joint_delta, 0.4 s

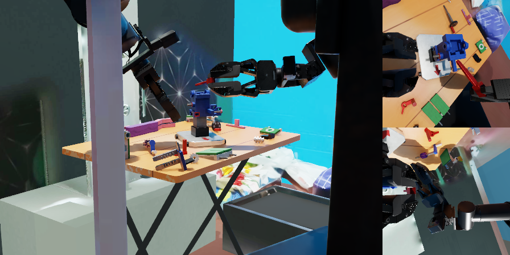R joints -21 -53 89 -123 43 23 -28, 283 36 182, 62 79 -6, 28 -14 95, 14. L joints -43 48 -65 -94 1 3 -65, 374 98 84, -17 -54 -82, -89 44 -10, 18. Camera -696 858 311, 78 -60 -20, -61 -79 0

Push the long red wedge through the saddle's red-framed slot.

R616642519594638720477486 L537424522711607342487502
